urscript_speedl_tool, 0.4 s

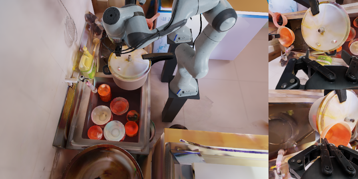R -29 863 968, -8 91 -41, -11 -42 -90, 3. L -71 776 683, 4 93 37, -11 37 -92, 87. Camera 1211, 1 89 46, 100 -1 0

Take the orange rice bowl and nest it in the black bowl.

speedl(in_tool([0.031, -0.137, -0.019, 0.03, 0.01, -0.02]), a=5) # right
rq_move(255) # right
speedl(in_tool([0.000, 0.001, -0.001, 0.00, 0.00, 0.00]), a=5) # left
rq_move(1) # left
